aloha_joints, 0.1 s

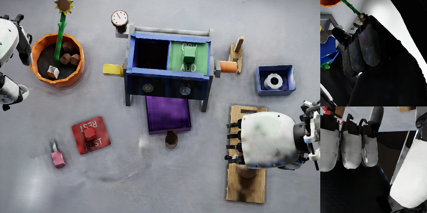R joints -32 -65 85 -100 67 -1, 380 -149 64, -50 0 -87, -1 -100 1, 50, tips 43 111 70, 45 36 76, 27 74 5, 40 74 -9, 51 73 -27. L joints 11 -34 56 40 18 11, 456 279 191, 2 -70 -71, 100 2 0, 37, tips 35 -104 70, 35 -42 72, 12 -75 5, 24 -76 -10, 38 -78 -26. Camera 229 24 890, 27 3 -96, 11 -99 0
[0.199, -0.588, 0.974, 0.695, 0.311, 0.192, 0.39, 0.035, -0.104, 0.070, 0.035, -0.042, 0.072, 0.012, -0.075, 0.005, 0.024, -0.076, -0.010, 0.038, -0.078, -0.026, -0.557, -1.136, 1.476, -1.745, 1.171, -0.010, 0.53, 0.043, 0.111, 0.070, 0.045, 0.036, 0.076, 0.027, 0.074, 0.005, 0.040, 0.074, -0.009, 0.051, 0.073, -0.027]

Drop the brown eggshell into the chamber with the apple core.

[0.199, -0.588, 0.974, 0.695, 0.311, 0.192, 0.45, 0.035, -0.104, 0.070, 0.035, -0.042, 0.072, 0.012, -0.075, 0.005, 0.024, -0.076, -0.010, 0.038, -0.078, -0.026, -0.568, -1.134, 1.471, -1.727, 1.168, -0.023, 0.59, 0.043, 0.110, 0.070, 0.045, 0.037, 0.076, 0.027, 0.074, 0.005, 0.040, 0.074, -0.009, 0.051, 0.073, -0.027]
